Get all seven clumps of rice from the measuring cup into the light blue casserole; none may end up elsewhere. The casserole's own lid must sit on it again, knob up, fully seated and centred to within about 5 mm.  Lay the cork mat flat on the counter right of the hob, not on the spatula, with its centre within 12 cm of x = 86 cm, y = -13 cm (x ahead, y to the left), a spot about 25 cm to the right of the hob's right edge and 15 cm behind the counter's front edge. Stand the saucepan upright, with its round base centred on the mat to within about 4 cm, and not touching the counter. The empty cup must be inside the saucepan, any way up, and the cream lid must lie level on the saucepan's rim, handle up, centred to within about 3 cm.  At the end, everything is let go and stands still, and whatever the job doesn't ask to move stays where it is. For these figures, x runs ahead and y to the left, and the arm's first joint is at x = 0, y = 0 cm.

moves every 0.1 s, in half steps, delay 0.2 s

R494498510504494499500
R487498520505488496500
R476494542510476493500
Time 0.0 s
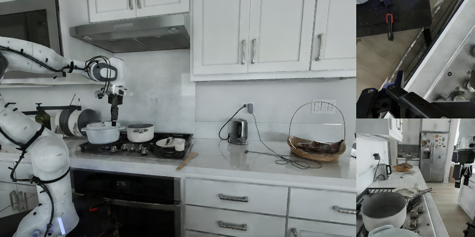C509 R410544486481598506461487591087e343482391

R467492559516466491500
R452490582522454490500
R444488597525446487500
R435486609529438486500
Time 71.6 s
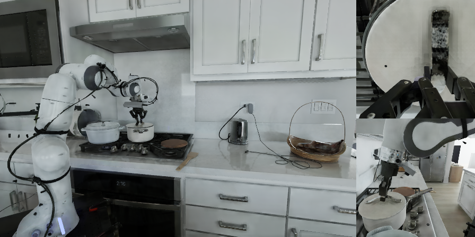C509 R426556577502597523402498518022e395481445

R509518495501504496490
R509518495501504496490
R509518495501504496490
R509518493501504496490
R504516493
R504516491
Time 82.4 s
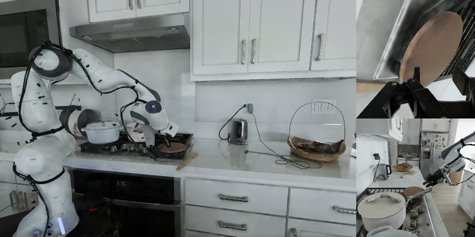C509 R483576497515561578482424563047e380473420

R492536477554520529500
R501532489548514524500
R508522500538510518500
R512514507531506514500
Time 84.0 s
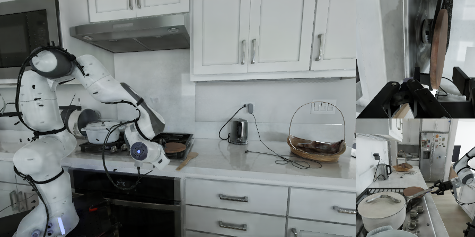C509 R481584490519534592507406533047e390474417

R494500500
R494498500
R496498499
R498498499
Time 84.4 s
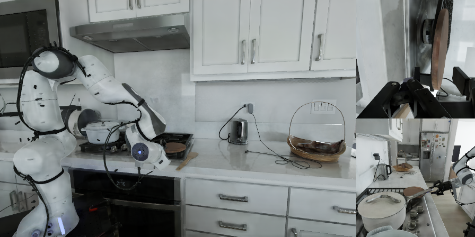C509 R481585491519534592507406533047e391474417

R498496499
R498496499
R498496499
R504502513502502499500
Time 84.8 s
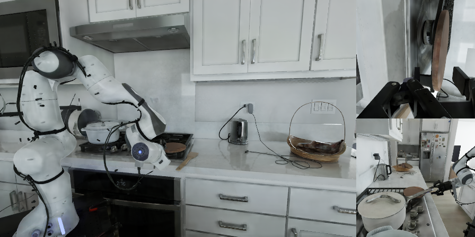C509 R481585491518534592507406534047e391474417

R510506528
R516512543506502498500
R523518554506502498500
R526526557506502498500
R528530557
R527530551503504497500
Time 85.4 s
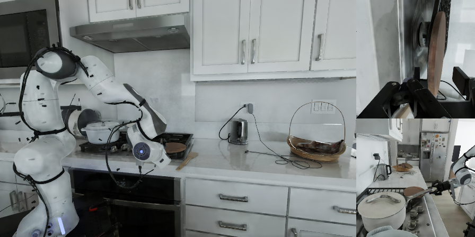C509 R481584497517532593507405531047e393474418

R525530547
R522528544
R522526542501504498500
R519522530
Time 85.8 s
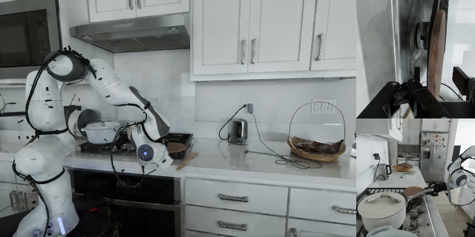C509 R483586503517529594507404529047e398476420

R516520520
R513518511499504496500
R512516507497506497500
R510516508497506497500
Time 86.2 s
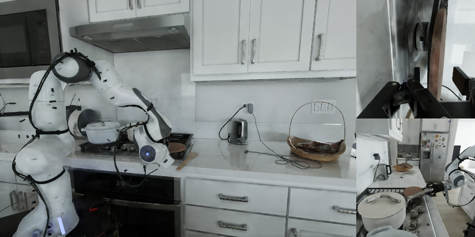C509 R484587506517529594507404528047e401477421

R510516508497504497500
R508510506501502498485
R507502504506502498485
R506494500508502498472
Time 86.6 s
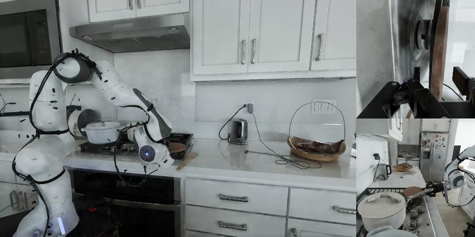C509 R485588507518529594506404528038e402477421

R504486499510502497481
R502482499512500497469
R499480498514500498476
R498486494510500497483
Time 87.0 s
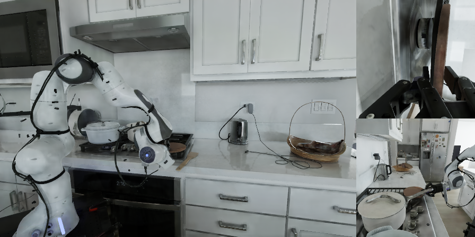C509 R486587508519526595505403525016e403477421

R497498490504500499485
R495504491502500499487
R495504489502500501487
R495504489502500501487
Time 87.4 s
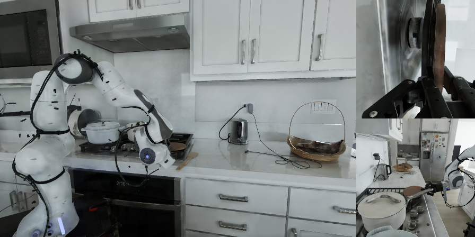C509 R486585508520523595504403523014e403477421

R495506489
R495506489
R495506491
R495506491
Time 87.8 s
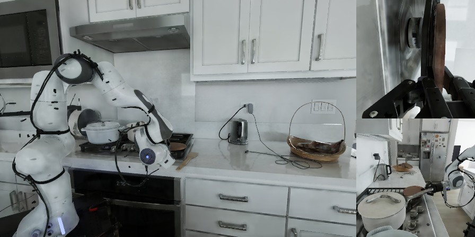C509 R486585508520522596505402521013e403477421

R496506495
R497506497
R496506499
R496506499
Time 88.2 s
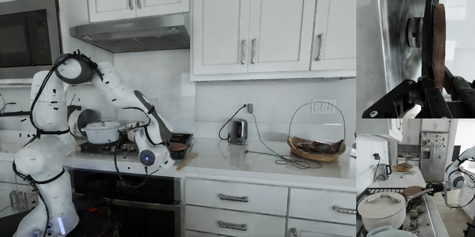C509 R486585507520521596505402521013e403477421

R496504499
R498504499
R498504499
R498504499
R498504499
R498504499
R498504499
R496504501
R496504501
R496504501
R498484501
R498464501
R526436495
R552408494
R605398483500504500490
R649398475500506500489
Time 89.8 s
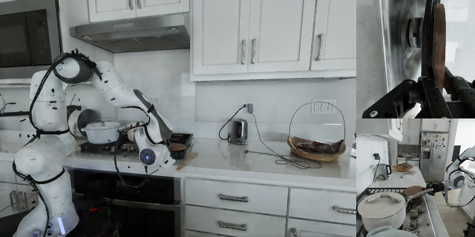C509 R487583506518523596504403523012e402477420

R678424469501508502490
R695450471503510503490
R705478474505510505490
R710498479505510505490
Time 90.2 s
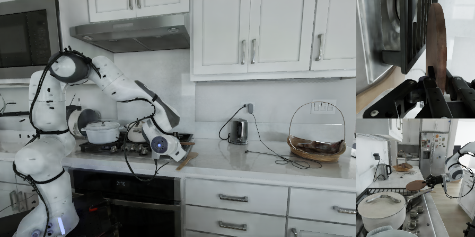C509 R509574498522529593504404529011e407479419

R713506483505510505490
R713506483505510505490
R694510488505508505490
R672516492505508505490
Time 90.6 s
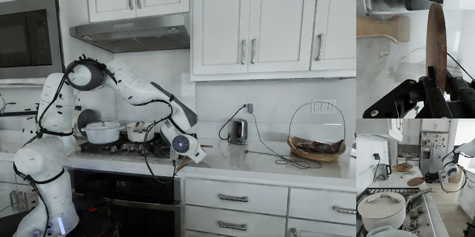C509 R535579492527533591507406532011e422488419

R638522497505506503490
R613524502505504503490
R587516507505502503490
R571508509505500505490
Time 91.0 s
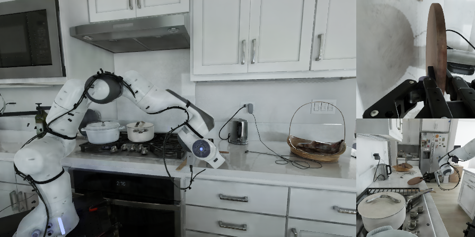C509 R552587489529536589509407535011e433497420

R551496511505500505490
R536496509505500505490
R525496508505500505490
R519496507505500505490
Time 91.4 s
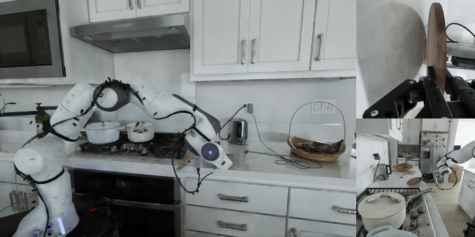C509 R557588489529536589509407535011e438502420

R514496506505500505490
R514496506505500505490
R512496505505500503524
R507494504502500501524
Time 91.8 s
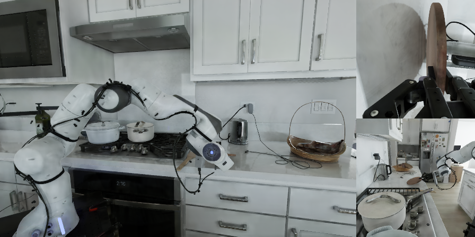C509 R559588489529535589510406534011e439503421

R503494503502500501523
R504482505504500499514
R502476506504500499506
R501476504
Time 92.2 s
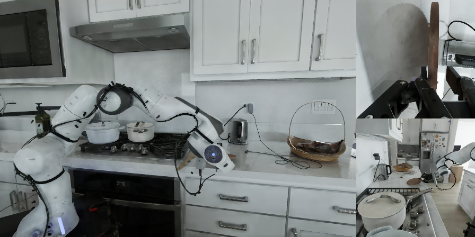C509 R560590490528536589511407534035e440505421

R497482503
R494488500
R494492500
R493494498
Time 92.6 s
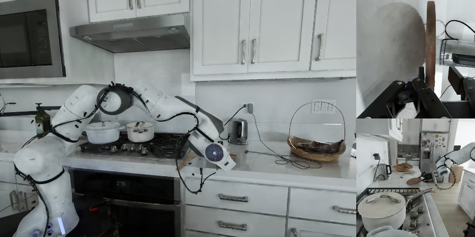C509 R560588490528535589511406533035e440505421

R495494497
R495496497
R492506494496500501500
R490518488490500503500
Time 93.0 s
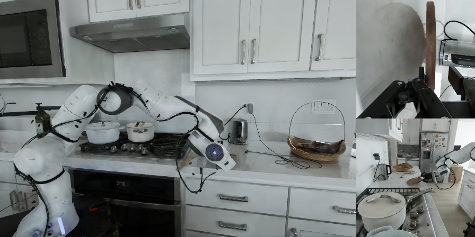C509 R560587490528535589510406533035e440505421

R491528484485500504500
R491538482481500505500
R493540483477502506500
R494540485477502506500
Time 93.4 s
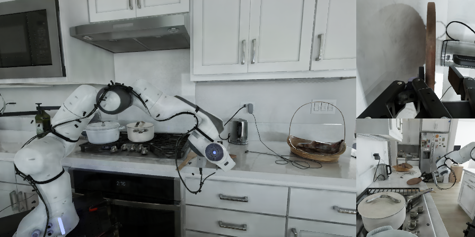C509 R559589489527538589512407536035e440504421

R495530491481502505500
R496520495486502502500
R498514494490502501500
R498512494492500500500
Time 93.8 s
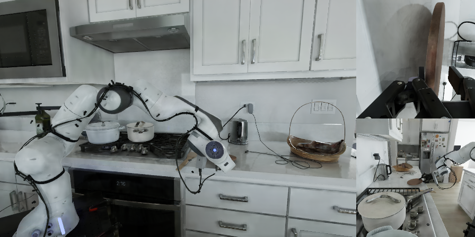C509 R559593488526544586514410541035e439504422

R498512494492500500500
R498512494492500500500
R499510498494502500500
R500506500
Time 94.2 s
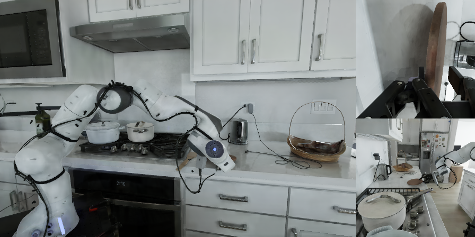C509 R559594487526545585514411543035e439504423

hold
hold
hold
hold
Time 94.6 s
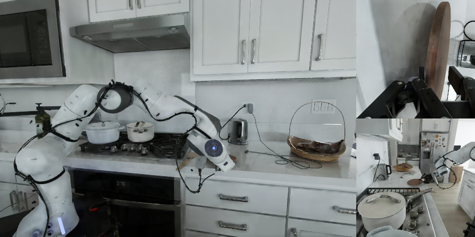C509 R559594487527547584515412545035e439504423

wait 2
R495500483
R488500466
R483498445
R475494432
R473460433
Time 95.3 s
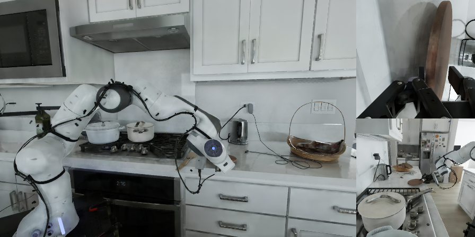C509 R558595484528548583516412545035e438503422

R470428438503494497500
R468386453503492495500
R464358466503490495500
R435356497500480485500
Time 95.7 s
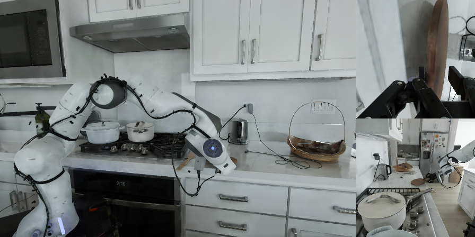C509 R556586473528548583515412546035e433496418

R407368524496468476500
R372404556490454465506
R350432579487444454506
R335452595486438448507
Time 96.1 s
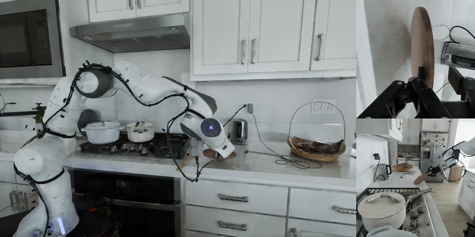C509 R548568474523548585502413549038e423488417

R331458601486434444500
R331458601486434442506
R332454596485432440500
R333452594485432440506
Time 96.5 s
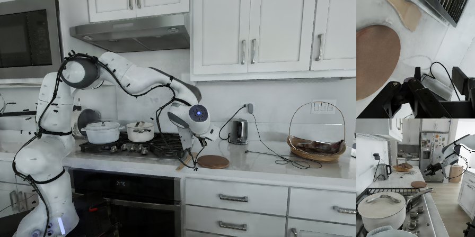C509 R522561491507552585461423550047e408480419

R334452591485432440500
R338452590485434440505
R340452590485434440500
R344456589485436438505
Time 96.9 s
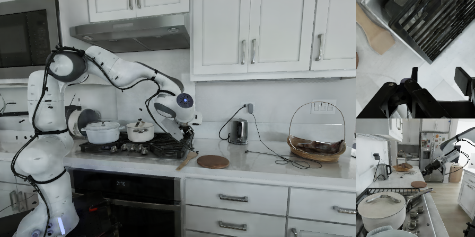C509 R500555504495558582430439539053e396475419

R346458588485436438500
R344472583487438439500
R340482575488440441500
R339502561489444447500
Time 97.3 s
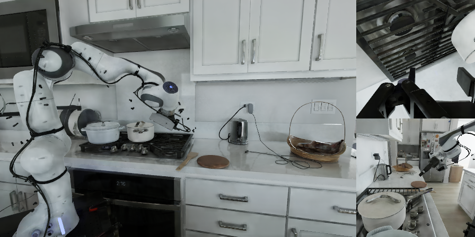C509 R476549519487567573408464516058e382473418

R338514551490448449500
R355522538492456457500
R371526528494464462500
R405522518496472470500
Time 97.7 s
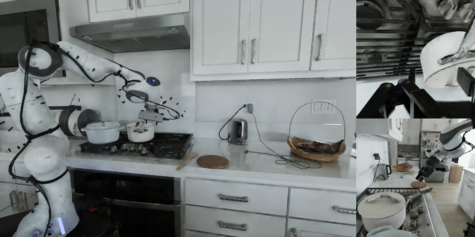C509 R450550529485574565401486492058e369472416

R430516511497478476500
R465506508500486484500
R487498506501490489500
R500492508502492491500
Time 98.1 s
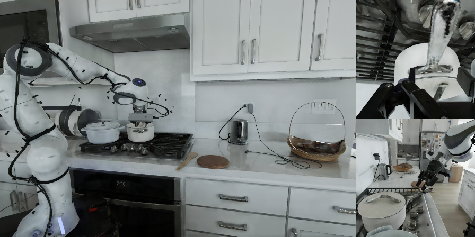C509 R437554530486578561402496482058e362473413

R505492509502494493500
R505490511502494493500
R503490512502494493500
R503490512503494495500
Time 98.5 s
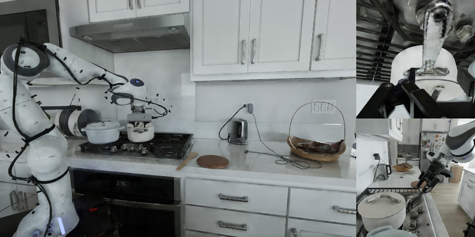C509 R436555530487578561402497482058e360473412

R503490512
R505492509
R504494507
R504498505
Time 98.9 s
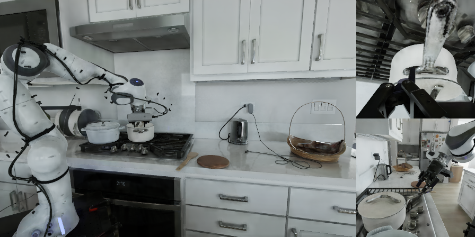C509 R436554530487578561402500479058e360473412

hold
hold
R499502502
R499502502
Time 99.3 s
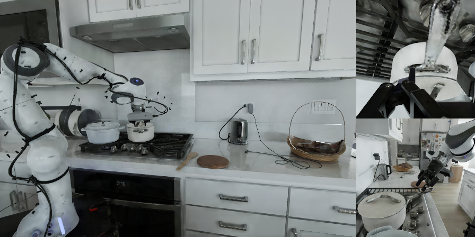C509 R437553531488578561402501479058e360473413

R499502502
hold
hold
hold
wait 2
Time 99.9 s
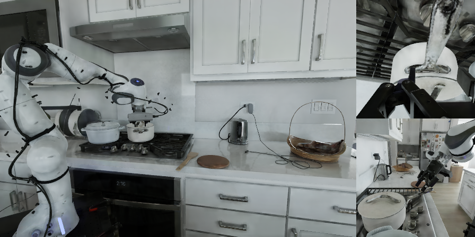C509 R437554531487578561402500479058e361473413

hold
R496512509
R493526519
R490544532
R491556542
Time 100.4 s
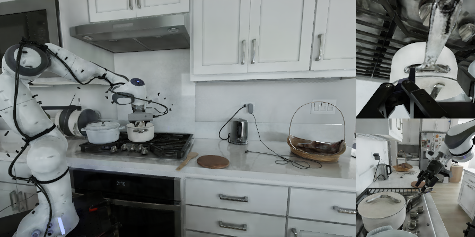C509 R436554532486578562402499479058e362473414

R494562547499504498500
R494560547
R496556545
R498550544
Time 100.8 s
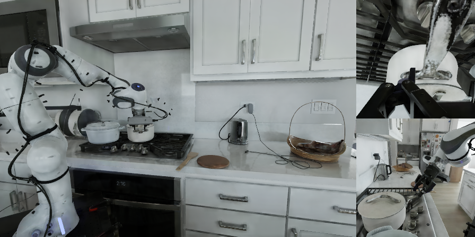C509 R434562537485578561402498479058e366473417

R498546544
R498546544
R497544540
R498540538
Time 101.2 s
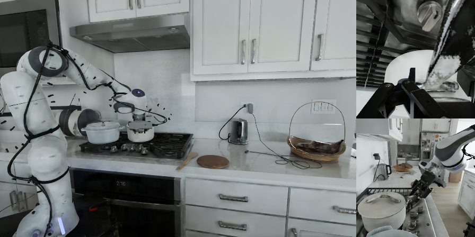C509 R433569542485578561402498479058e372473421

R500528529
R501516520
R501508512
R501502510
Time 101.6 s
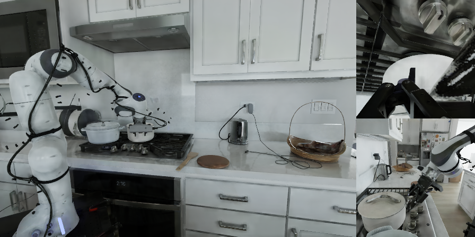C509 R433574546485578561402497479058e376473424

R498504509
R496504507
R495504505
R495504504
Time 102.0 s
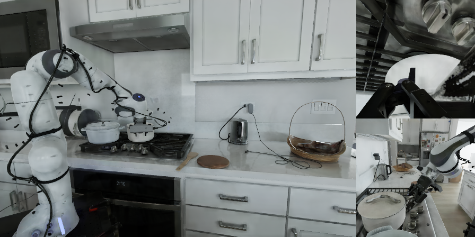C509 R434573546487578562402499480058e377473425

R496504501500500500460
R498504499500500500460
R499504498500500500460
R499504498500500500460
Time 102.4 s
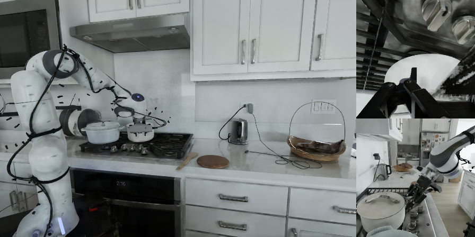C509 R433573547487578562402500480045e377473425

R499504496500500500465
R501504496500500500474
R501504496500500500474
R501502496500500500474
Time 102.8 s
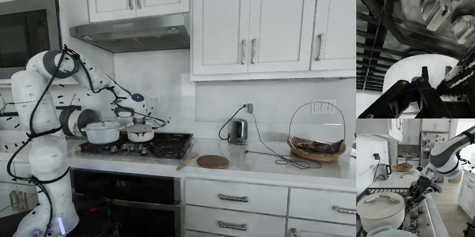C509 R433574547487577562402500480026e377473425

R501502496
R501502496
R501502496
R501502496
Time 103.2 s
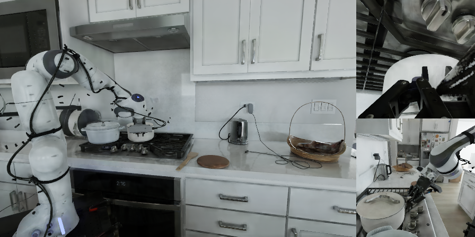C509 R433573547487577562402500480026e377473425

R501488496
R501474496
R501454496502500501490
R501434496
R501424496504500501490
R501416496
R501422498504502501476
R500424500506502498476
R501424502506502498476
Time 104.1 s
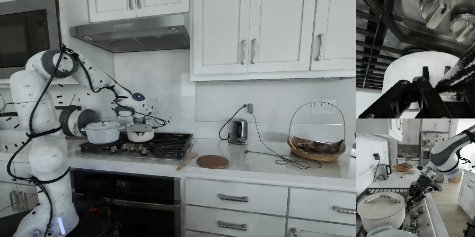C509 R433572547486577562402499479024e376473424

R501424502506502498490
R501424502506502498490
R501424502506502498490
R501426504508502498490
R504430507508502498490
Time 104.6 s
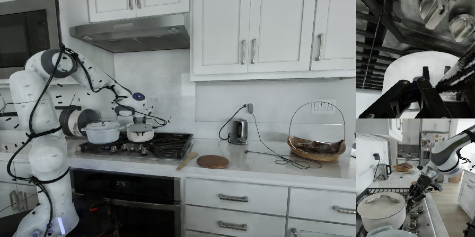C509 R433571546485577561402498479024e375473423

R505442509508502498490
R507458509506504498490
R509476510
R509494510
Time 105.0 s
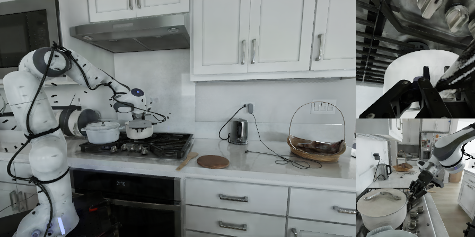C509 R432563546487576564402500480023e371472421

R507504509
R507510509
R505510509
R503508510
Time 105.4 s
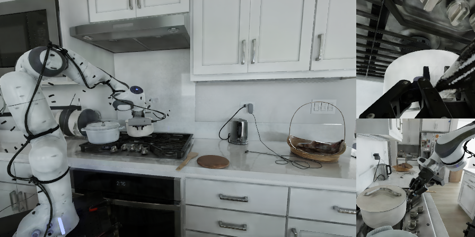C509 R433562546487576564402500480023e370472420

R501504510
R503500510
R502498508
R501498504
